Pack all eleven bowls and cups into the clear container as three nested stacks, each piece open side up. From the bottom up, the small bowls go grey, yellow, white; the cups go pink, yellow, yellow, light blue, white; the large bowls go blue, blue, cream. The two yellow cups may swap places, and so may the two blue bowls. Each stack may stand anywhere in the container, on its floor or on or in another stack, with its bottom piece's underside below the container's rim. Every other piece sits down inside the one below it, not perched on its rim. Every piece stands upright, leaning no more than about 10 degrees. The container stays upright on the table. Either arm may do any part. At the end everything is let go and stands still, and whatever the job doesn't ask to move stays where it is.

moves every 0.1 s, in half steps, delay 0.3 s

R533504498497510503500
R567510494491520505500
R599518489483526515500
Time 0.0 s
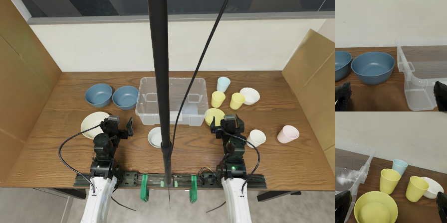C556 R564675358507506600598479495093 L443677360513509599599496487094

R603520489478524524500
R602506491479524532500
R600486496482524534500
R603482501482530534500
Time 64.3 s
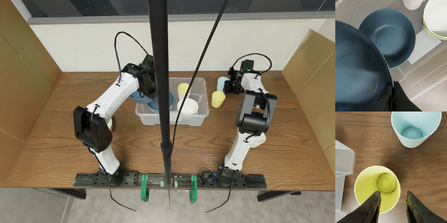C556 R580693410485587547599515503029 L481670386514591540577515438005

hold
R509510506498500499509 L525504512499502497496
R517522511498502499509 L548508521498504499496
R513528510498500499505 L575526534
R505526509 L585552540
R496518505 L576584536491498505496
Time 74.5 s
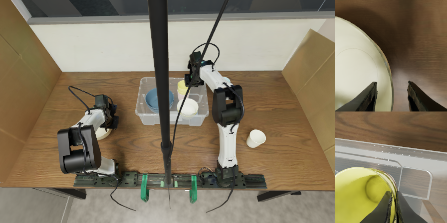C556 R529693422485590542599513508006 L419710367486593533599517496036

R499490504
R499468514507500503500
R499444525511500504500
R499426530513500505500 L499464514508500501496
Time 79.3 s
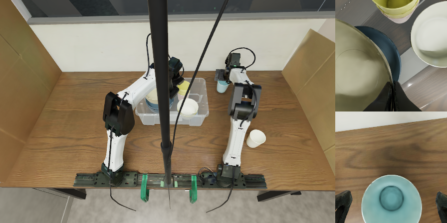C556 R586699442512578562598501479093 L501684395508594532575516436004

R496530499 L485566488493498506497
R497528497499500502500 L487552490494498504497
R497528497 L488542491496498505497
R498528495 L489540489494500504497
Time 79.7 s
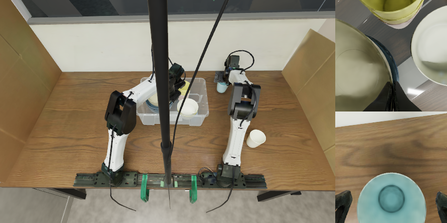C556 R586702442512578562598501479093 L503693397509594534576516437004

R497520497 L488536487494500504497
R497516497 L488532487493500506497
R497516497 L486528486491500505497
R497514497 L488526487491500505497
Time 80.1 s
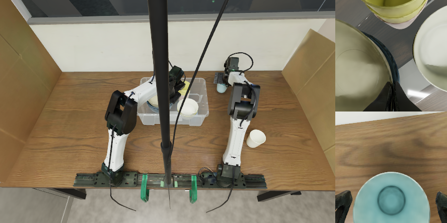C556 R586705442512577562598501479093 L503696398509593535577516438004

R497514497 L488526487493502506497
R497512497 L488524487494500504497
R497508497 L488522487494500504497
R496504499 L494512493
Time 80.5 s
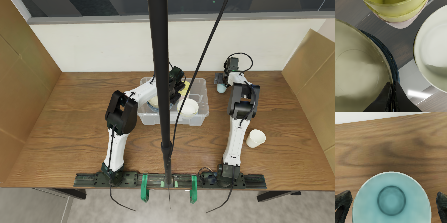C556 R586705442512577562598501479093 L503697398509593535577516438004

L497504497
L497504497
L496504499
hold
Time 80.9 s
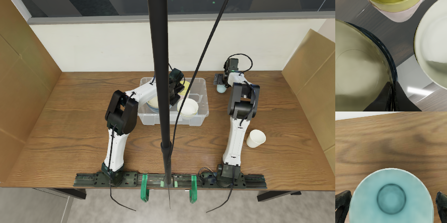C556 R586707441512578561598501479093 L501699396507594533577516438004

hold
hold
R500498500500500500460 L503498499500502500540
R500500500500500500460 L501498498500502500540
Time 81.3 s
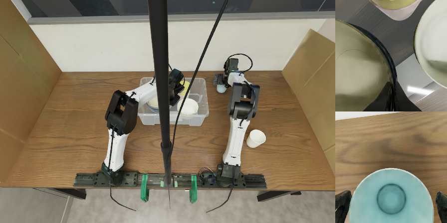C556 R586707441512578561598501479093 L501700396507594533577516438004

R500498500500500500460 L500498500500502500526
R500498500500500500460
R500498500500500500460 L509474506503500497500
L517452511507500494500
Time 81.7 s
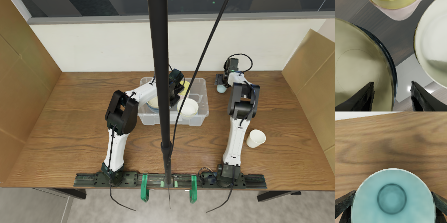C556 R586707441512578561598501479078 L501700396507594533577516438043

R502464501504500500490 L520432514509500493500
R503430503510500497490 L525418518513500490500
R504396500513500499490 L515414510509500493500
R506362496516500498490 L506408502507498492500
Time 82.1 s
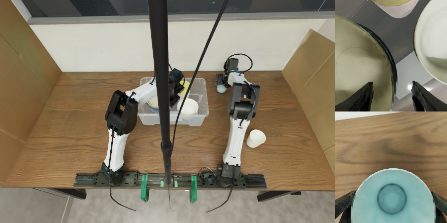C556 R586707441512578561598501479078 L501699395506595532576516437045

R507324492521500495490 L481424488504498495500
R509288493526498495490 L458442471501496498500
R500284483523490496490 L432442459506496491500
R489298474519484497490 L411438454512496485500
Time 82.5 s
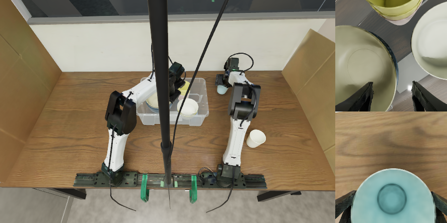C556 R586705438511581557598501479078 L501690395507594532576516437045

R465322463517476496490 L398434464523494475500
R443338460517470496490 L397436468528496466500
R413352453517464496490 L395442465532498461500
R391358449517462496490 L395448461534500457500
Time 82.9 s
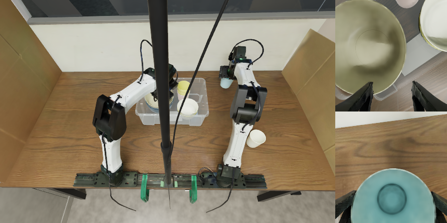C556 R585684432509582557598502482078 L490685389507593535578516440045

R355376441518456498490 L399450456536504456500
R339400433515454500490 L404452454537506454500
R335434427511456500490 L417454455534512457500
R341460429507460498490 L429456455531516460500
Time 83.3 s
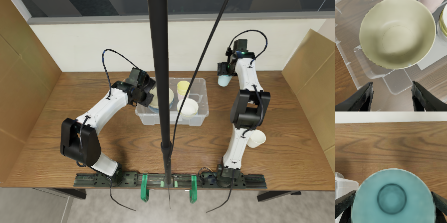C556 R574670424501582558600502495078 L469677386521581554585512449045

R363474438507468498490 L455460461526520467500
R384476450509476499490 L472460463524524473500
R423472466511488500490 L491462468520526478500
R449468478511496500490 L498466473517524483500
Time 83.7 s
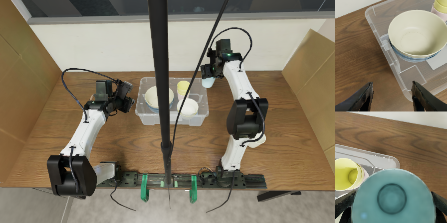C556 R548665415487581558598503518078 L450671380532565569589504454045

R477464487511502500490 L511474478511520487500
R491460490511504498490 L517480485509516493500
R495460490511502498490 L517482489507512494500
R495460490511500498490 L513484490506508496500
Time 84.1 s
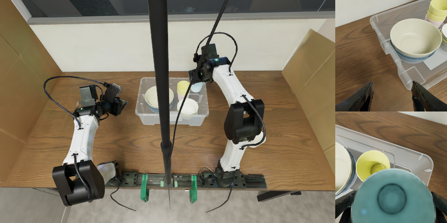C556 R535667410482581556596504526078 L444668377542557571586500450045

R495460490511500500490 L510484491506506496500
R495460490511500500490 L507486492504506495500
R495464491511500500490 L507488494503504497500
R497478497506500500490 L503494497
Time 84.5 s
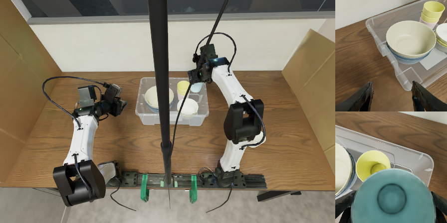C556 R535667410483581556597503525078 L445667376545555570584500446045

R499496497 L503494499
R500506500
R500506500
R500506500
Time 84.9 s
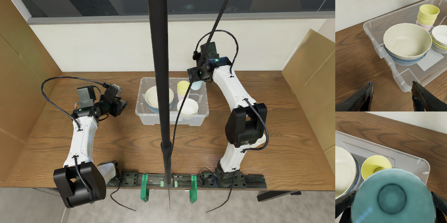C556 R534661409483578560597502525078 L446666375547553570583499444045

R500506500
R500506500
R500506500
R500506500
R500506500
R500504500
R500504500
R499504502
R499504502
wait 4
R480504518
R461506534500496500490
R438508555
R430502565
R443510557505502498490
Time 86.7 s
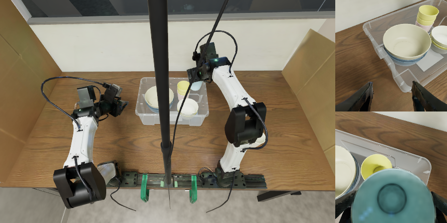C556 R534662409483579559597502525077 L446666375548553570583499444045

R458524546503506497490
R484536530505508498490
R498542521507506498490
R506562507503506499490
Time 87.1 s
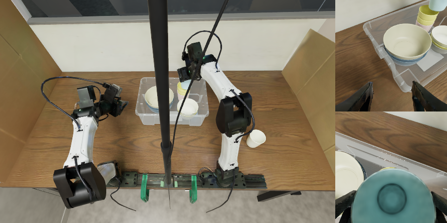C556 R522670418482581556596502529077 L446666375547553570583499444045

R509578499
R506554502503504499490
R505534504504502500490
R504518506506502500490
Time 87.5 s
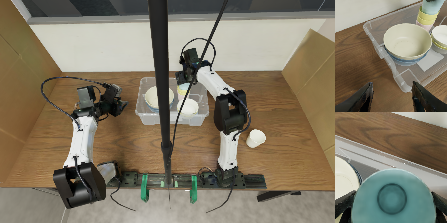C556 R520677421483580558596501527077 L446666375547553570583499444045

R504514506
R506508502
R506500502
R504500501
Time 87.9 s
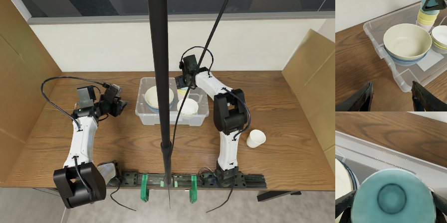C556 R520686421483579559596501526077 L446666375547553570583499444045

R504498501
R506498502
R504498501
R504498501
R504498501
R504498500
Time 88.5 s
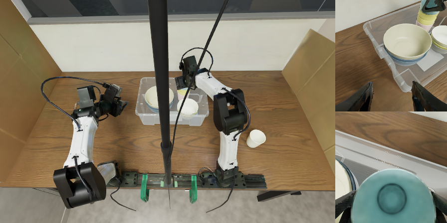C556 R520687422483579559597501526077 L446666375547553570583499444045

R504498500
R504498500
hold
hold
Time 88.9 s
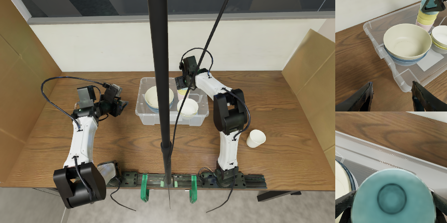C556 R520687422483578560597501526077 L446666375547553570583499444045

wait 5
R500496500500500500517
R500496500500500500517
R500496500500500500515
R496494500
R492460510507498505500
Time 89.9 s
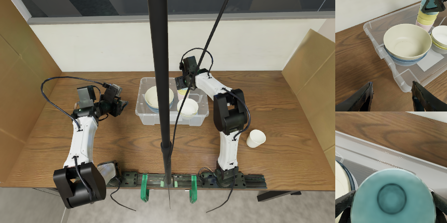C556 R520687422484578560597501526085 L446666375547553570583499444045

R490424520513498505500
R489398522515498506500
R491376522517498507500
R505404498509500504500
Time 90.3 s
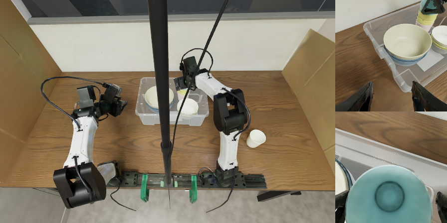C556 R521687421485580559597500525093 L446666375547553570583499444045

R516434476503500503500
R539460451501504503500
R560480433499508502500
R588498418499516502500
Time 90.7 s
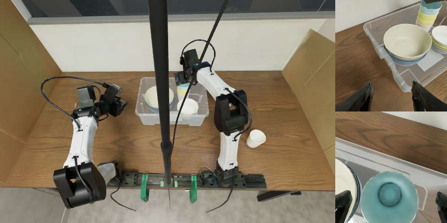C556 R521677420485579559597500525093 L446666375547553570583499444045

R600504419503524503500
R609508418506534502500
R613508420507542503500
R620512414506550502500
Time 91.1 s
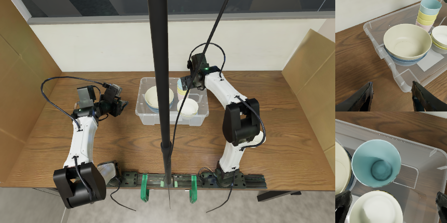C556 R532676408488580558598500520093 L446666375547553570583499444045

R624516409506554502500
R627522406506560502500
R628524404506562502500
R629526402504564501500
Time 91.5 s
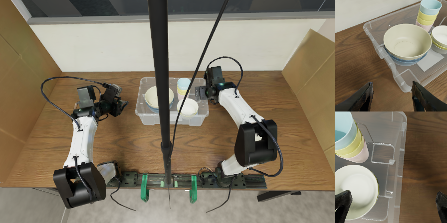C556 R550678391501579561600500498093 L446666375547553570583499444045

R627528400504564501500
R627532395502564501500
R626536393502560501500
R621536395499554502500
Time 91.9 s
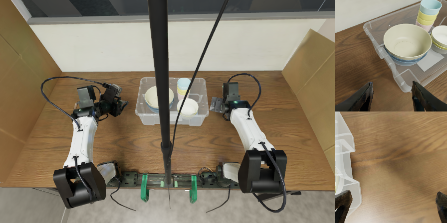C556 R571683373521578559594500466093 L446666375547553570583499444045

R614536396499546502500
R592532414499530502500
R573530430499516502500
R548520461
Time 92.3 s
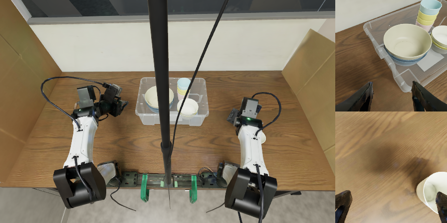C556 R593688353541577548575501434093 L446666375547553570583499444045

R529514481501488503500
R510506502501484503500
R499504508501484503500
R495504513501488503500
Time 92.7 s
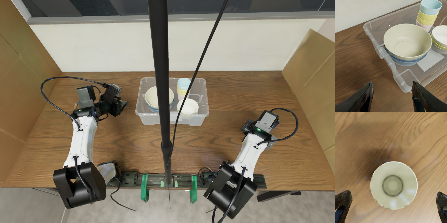C556 R606692339549578540563500422093 L446666375547553570583499444045

R498504510501492503500
R499504508501494503500
R499504508501494503500
R498504506
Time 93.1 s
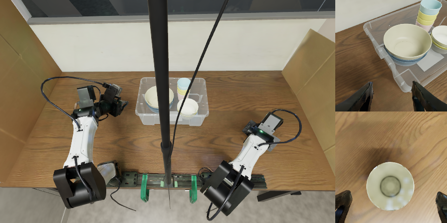C556 R607693339548578542566500425093 L446666375547553570583499444045

R499504504
hold
hold
hold
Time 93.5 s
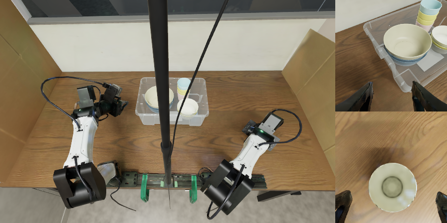C556 R607693340546578543567501426093 L446666375547553570583499444045

hold
R512510509497502501500
R523518518497502503500
R523528518
R516530513
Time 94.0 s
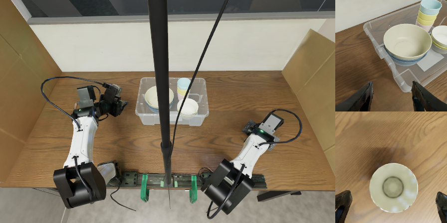C556 R607693341546577544568501427093 L446666375547553570583499444045

R508522507
R500524500
R499524497
R499524497
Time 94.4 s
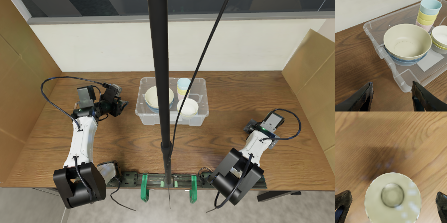C556 R611698344545578543568501426093 L446666375547553570583499444045

R499524497
R501524498
R502522501500500500500
R502520501
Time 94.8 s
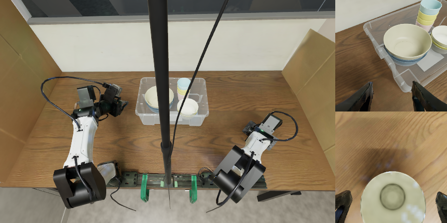C556 R611702344545579543568501426093 L446666375547553570583499444045

R500518500501500498500
R500516500
R498510499
R498506499
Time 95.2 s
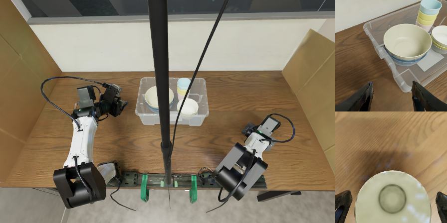C556 R611705344545578543568501426093 L446666375547553570583499444045

hold
hold
R500502500500500500460
R500502500500500500460
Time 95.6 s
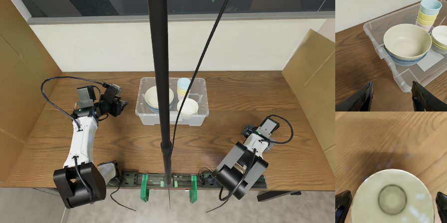C556 R611707344546578543568502426093 L446666375547553570583499444045

R498500499500500500460
R498500499498500499460
R498500499500500500460
hold
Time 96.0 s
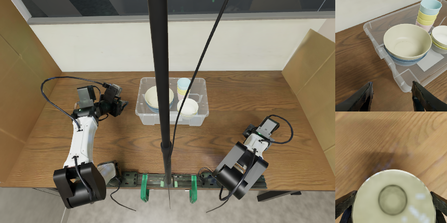C556 R611707344546577544568502426077 L446666375547553570583499444045

R508460512506498496490
R517422524511498489490
R515388532514496486490
R518358541518496481490
R491356550516488487490
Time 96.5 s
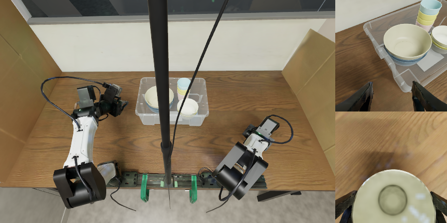C556 R611706343545578543568502426077 L446666375547553570583499444045

R464366554510482491490
R431386565503474497490
R411400575503468499490
R399400587505462498490
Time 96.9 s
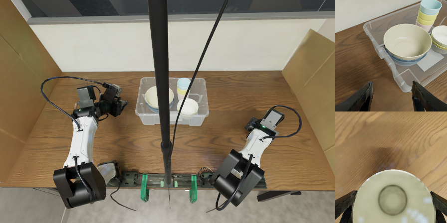C556 R609692348544577547572502430077 L446666375547553570583499444045

R396402595505460498490
R394404600508456497490
R393408604508454497490
R386416606507452498490
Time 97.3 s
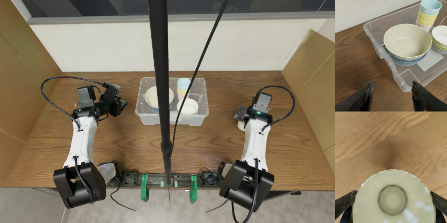C556 R594681357532579552585501447077 L446666375547553570583499444045

R382422609509448499490
R375428610509446499490
R369432610508442501490
R365436608508444501490
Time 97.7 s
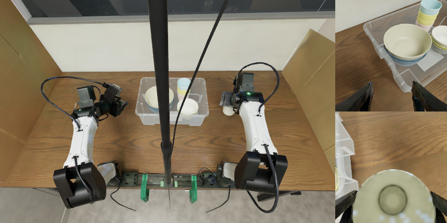C556 R573669376514580559597501476077 L446666375547553570583499444045

R364438606508448501490
R378446592508456501490
R393450581508464501490
R424460556506476500490
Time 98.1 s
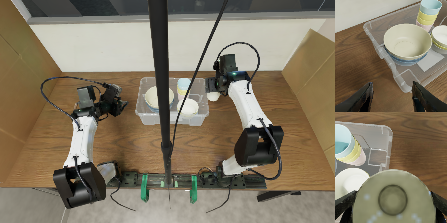C556 R555663393498580561600501502077 L446666375547553570583499444045

R443464542506484502490
R467468524506492502490
R479470515507494503490
R486472509507496503490
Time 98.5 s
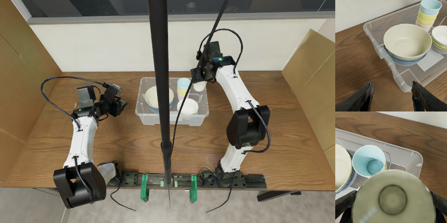C556 R537660407486580558597501522077 L446666375547553570583499444045

R486472508507496503490
R486474508507496503490
R486474508507496503490
R489478506506496502490
R492486503
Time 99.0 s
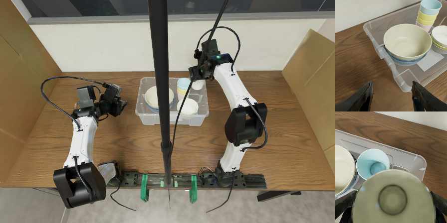C556 R535659408484580558597501524077 L446666375547553570583499444045

R497494503
hold
hold
hold
